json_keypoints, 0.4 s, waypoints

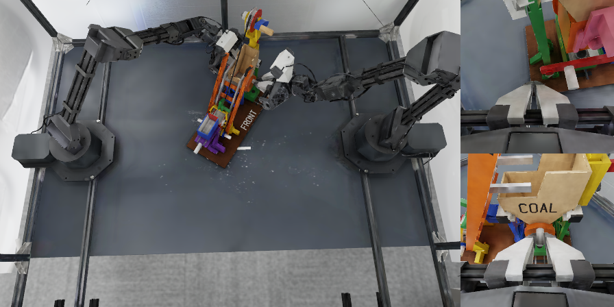R 178 -101 112, 46 74 -50, 85 -53 -1, 12. L 297 -48 21, -36 -67 -65, -77 61 -20, 1. Camera -319 -13 968, 30 1 -95, -2 -100 -1
{"right": {"points": [123.1, -188.9, 171.6, 165.0, -92.2, 112.2, 191.9, -109.2, 112.0]}, "left": {"points": [340.0, 32.1, 98.8, 288.4, -41.7, 18.9, 304.6, -54.6, 23.1]}}

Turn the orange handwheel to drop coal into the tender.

{"right": {"points": [126.4, -188.7, 171.7, 173.9, -95.6, 112.0, 190.7, -106.4, 111.8]}, "left": {"points": [338.9, 35.4, 86.3, 286.7, -36.2, 4.7, 302.7, -49.0, 8.5]}}
